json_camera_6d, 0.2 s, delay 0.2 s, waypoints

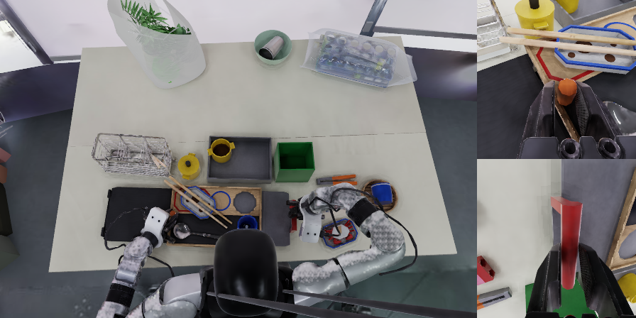R 159 159 1043, -34 33 88, -94 -15 -30, 15. L -189 158 1057, 41 -49 77, 88 45 -18, 17. Camera 1103, 0 -37 -93
{"right": {"position": [0.159, 0.159, 1.043], "rotation": [-0.031, 0.931, -0.363, -0.941, -0.150, -0.305], "gripper": 0.015}, "left": {"position": [-0.189, 0.158, 1.057], "rotation": [0.258, -0.748, -0.612, 0.877, 0.448, -0.177], "gripper": 0.017}}

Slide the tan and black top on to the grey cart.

{"right": {"position": [0.155, 0.159, 1.044], "rotation": [-0.044, 0.930, -0.365, -0.938, -0.164, -0.305], "gripper": 0.000}, "left": {"position": [-0.132, 0.163, 1.056], "rotation": [0.309, -0.700, -0.644, 0.787, 0.568, -0.241], "gripper": 0.011}}
